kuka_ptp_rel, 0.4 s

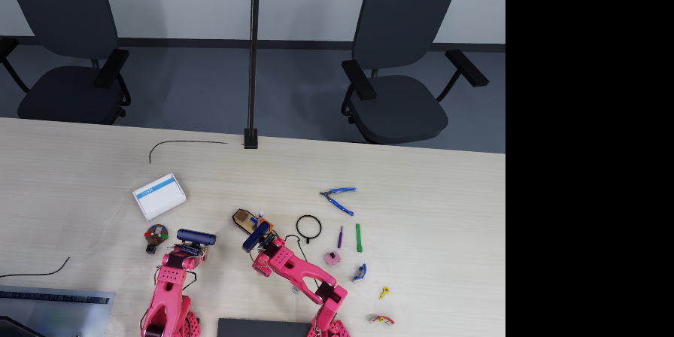R joints -53 7 4 74 100, 134 -15 59, 7 6 -100, 86 -50 3, 18. L joints 8 -54 51 65 94, 163 174 92, 47 -4 -88, -9 -100 -1, 18. Camera -105 24 878, 57 0 -82, 4 -100 3

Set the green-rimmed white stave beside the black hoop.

R: PTP_REL {A1 -0.10, A2 7.44, A3 -6.01, A4 3.71, A5 -0.03}
R: GRIP(17.5)
L: GRIP(18.5)
